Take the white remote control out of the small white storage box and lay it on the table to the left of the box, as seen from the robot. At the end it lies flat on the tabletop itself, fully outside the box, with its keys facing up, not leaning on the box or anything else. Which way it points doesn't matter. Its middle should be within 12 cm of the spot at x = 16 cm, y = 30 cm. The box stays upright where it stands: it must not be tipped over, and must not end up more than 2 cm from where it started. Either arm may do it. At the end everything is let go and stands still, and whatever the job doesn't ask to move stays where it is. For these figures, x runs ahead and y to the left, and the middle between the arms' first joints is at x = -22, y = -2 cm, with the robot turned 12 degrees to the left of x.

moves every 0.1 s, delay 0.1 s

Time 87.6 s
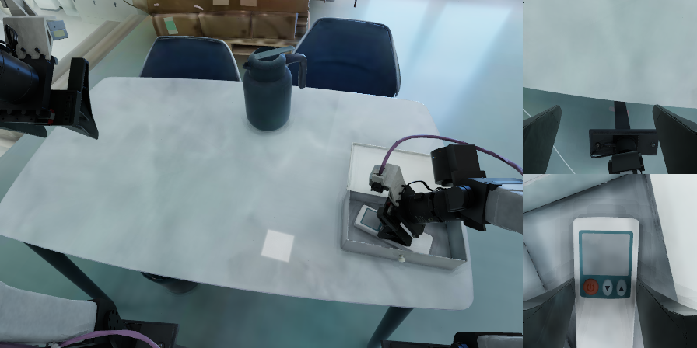C555 R562650319448580531553501585057 L417581333503588547600500492087

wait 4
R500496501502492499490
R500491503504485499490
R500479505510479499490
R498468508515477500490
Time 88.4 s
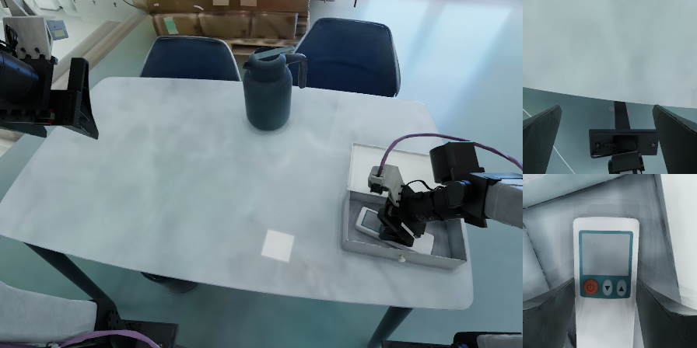C555 R562650318448581526547502588057 L417581333503588547600500492087

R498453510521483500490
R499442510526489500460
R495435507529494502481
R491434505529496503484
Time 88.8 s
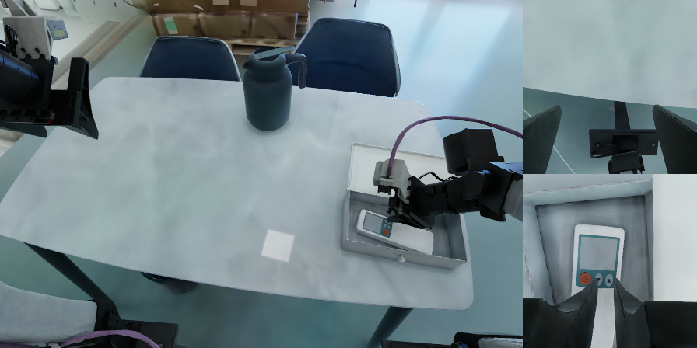C555 R562637320445577532533485593010 L417581333503588547600500492087

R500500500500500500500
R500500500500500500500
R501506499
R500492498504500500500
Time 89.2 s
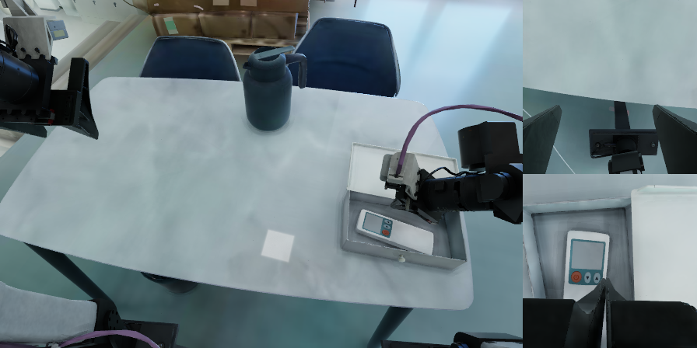C555 R562631321444574538532476592000 L417581333503588547600500492087

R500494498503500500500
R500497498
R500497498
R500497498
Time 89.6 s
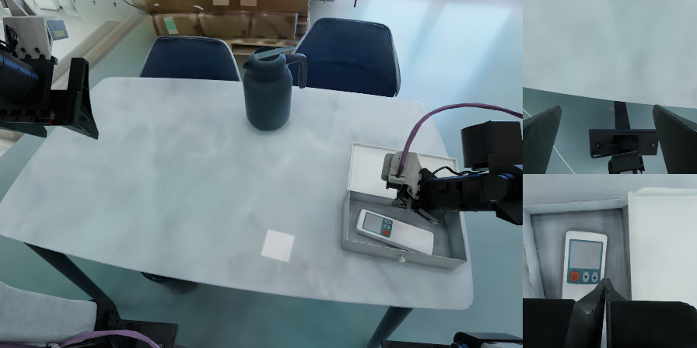C555 R562630321444573540532475591000 L417581333503588547600500492087

R500498498
R500500498
R500502498
R500503498
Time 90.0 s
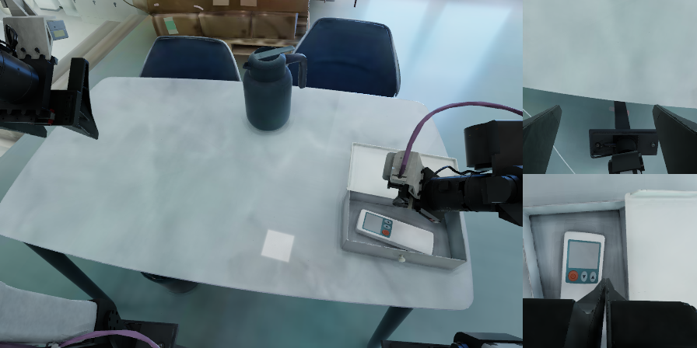C555 R562628321444572541532473591000 L417581333503588547600500492087

R500503498
R500502498
hold
hold
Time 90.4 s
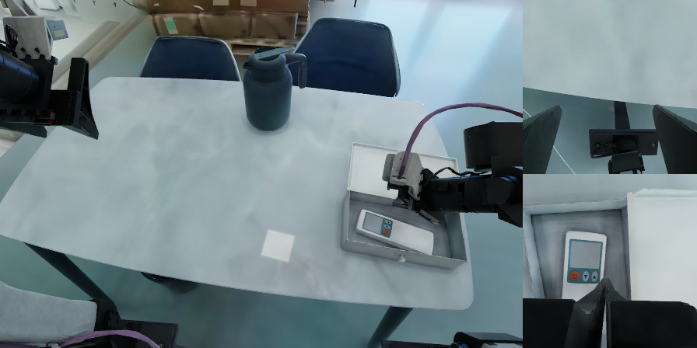C555 R562629321444572541532473591000 L417581333503588547600500492087

hold
R500501500500500500540
R500500500500500500540
R500500500500500500540
R500500500500500500531
R500500500500500500524
